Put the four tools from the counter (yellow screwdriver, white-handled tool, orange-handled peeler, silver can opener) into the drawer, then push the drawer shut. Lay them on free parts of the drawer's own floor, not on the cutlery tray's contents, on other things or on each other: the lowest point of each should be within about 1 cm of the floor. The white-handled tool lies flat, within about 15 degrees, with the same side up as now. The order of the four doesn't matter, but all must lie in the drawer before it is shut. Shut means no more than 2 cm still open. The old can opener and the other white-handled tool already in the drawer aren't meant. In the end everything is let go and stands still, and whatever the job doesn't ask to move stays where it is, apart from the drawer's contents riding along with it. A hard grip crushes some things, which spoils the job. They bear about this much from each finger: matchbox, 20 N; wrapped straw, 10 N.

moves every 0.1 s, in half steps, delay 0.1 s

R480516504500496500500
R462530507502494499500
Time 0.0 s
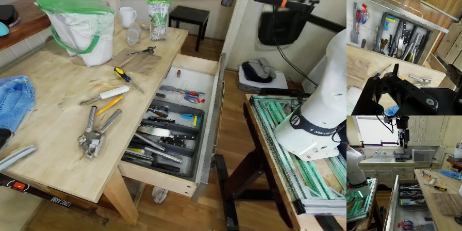C549 R526531362489599490510491401088e652471347

R423560514503488497493
R389586519505482495493
R362608525507476494490
R344616530506474492500
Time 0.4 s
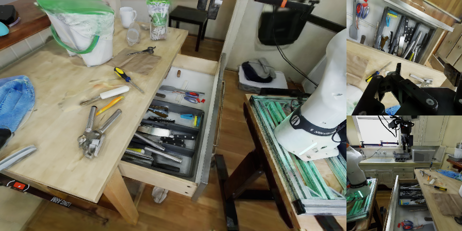C549 R518540363490599491515492401080e643469347

R334616531506474492492
R330612532506474492500
R325610529507474494491
R325610529505472495495
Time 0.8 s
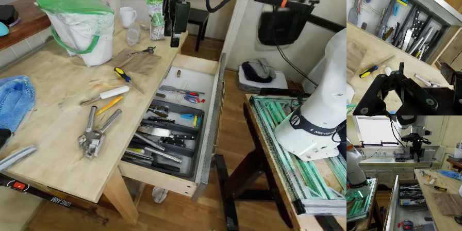C549 R498558367494600494527496404071e619468348

R323610528505472495491
R323612530505472496495
R325610529505474496492
R327608529506474498500
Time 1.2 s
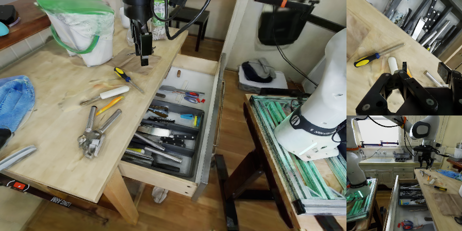C549 R479572370497600496538498407061e595473348

R342596529504478499494
R356584527502480499500
R379566522500484500500
R401550516500486500500
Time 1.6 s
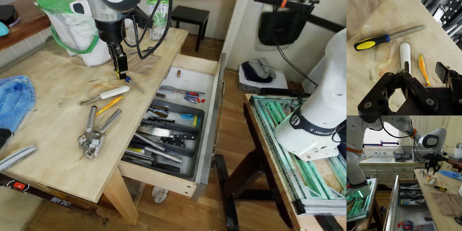C549 R458589374499600501549501413054e572487347

R427528508498490501500
R449514504496492499500
R467502501496496499500
R477494500496498499500
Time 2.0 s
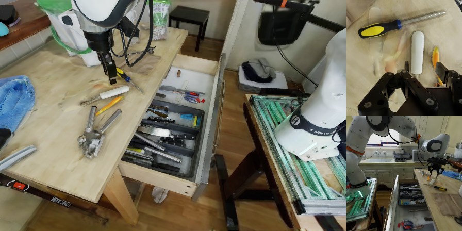C549 R449596375499600503553503415054e564495348

R483494499494498500500
R487494498493498498500
R489496497493498498500
R489498497493498498500
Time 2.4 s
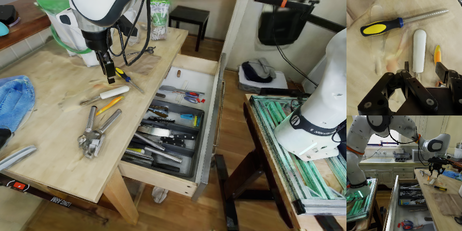C549 R448595375499600503553503415054e563496348

R489498497
R491500498
R493500498
hold
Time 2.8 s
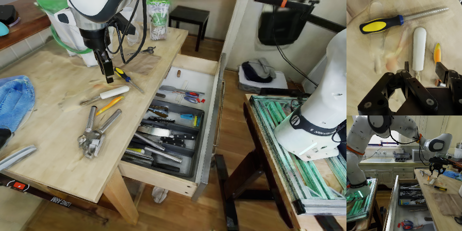C549 R447595375500600500553500415054e562498349

hold
hold
hold
hold
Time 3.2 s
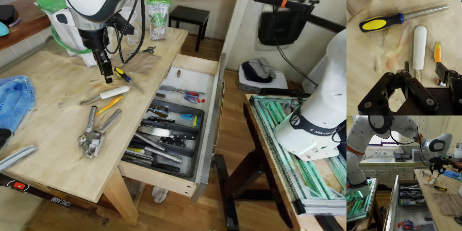C549 R446595375500600500554500416054e561498350

R504500501
R504500501
R504500501
R504500501
R504500501
R504500501
R504500501
R504500501
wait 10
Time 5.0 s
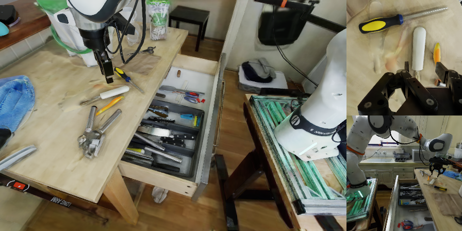C549 R447595375500600500553500415054e562498350

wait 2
R515520510502500501492
R532540518502500501492
R539560520502500501492
R538570518
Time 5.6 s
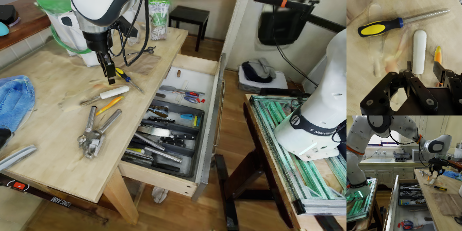C549 R449598376500600500553500415046e562497350

R526560509
R514548504
R504536501
R496532499
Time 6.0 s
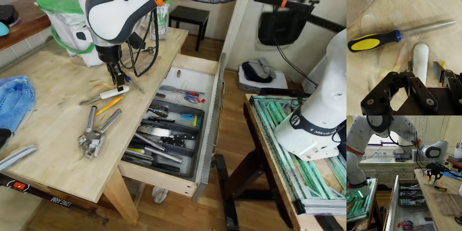C549 R454607378500600501553501415044e563497350

R493532498
R491532498
R489528497
R487520498
